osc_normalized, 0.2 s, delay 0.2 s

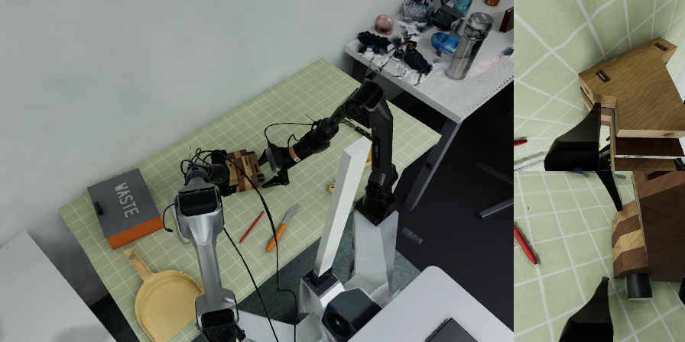R 310 -106 36, 41 62 -67, 90 -39 20, 75. L 359 -14 78, 24 -66 -71, 77 -31 55, 85. Camera -321 443 1147, 47 -39 -79, -64 -77 0

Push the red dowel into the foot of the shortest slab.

[0.004, 0.014, 0.076, -0.019, -0.101, 0.008, -0.79, 0.000, 0.000, 0.000, 0.000, 0.000, 0.000, -0.73]
